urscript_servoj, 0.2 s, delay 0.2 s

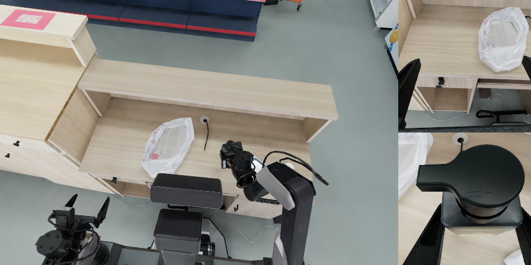R joints 32 111 -31 -64 -15 -2, 407 -150 194, 84 24 -49, 28 -96 -1, 60. L joints -1 1 -1 0 0 -1, 137 336 294, 96 -2 -26, -1 -100 5, 106. Camera 9 -28 1030, 50 2 -87, 7 -100 2
servoj([0.5521, 1.9384, -0.5360, -1.1164, -0.2689, -0.0322]) # right
rq_move(110) # right
servoj([-0.0113, 0.0161, -0.0161, -0.0037, 0.0000, -0.0120]) # left
rq_move(0) # left

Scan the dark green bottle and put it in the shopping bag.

servoj([0.6281, 2.0083, -0.7028, -1.0003, -0.2261, -0.0749]) # right
rq_move(149) # right
